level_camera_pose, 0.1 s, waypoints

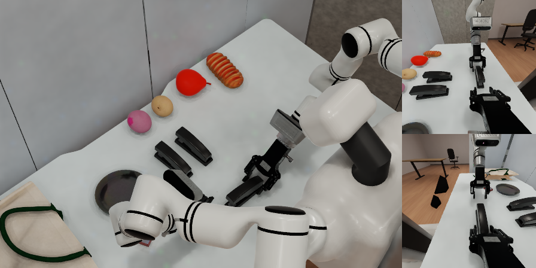R 139 1401 833, -56 66 -49, -66 0 75, 47. L 37 1370 746, 59 64 50, 65 0 -76, 47. Camera 1426, 0 82 58, 100 0 0
R535850458444566451434500575047 L509842437559564550565500424047

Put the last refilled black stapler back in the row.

R535852458443565450434500575048 L509842436559564549564499423048
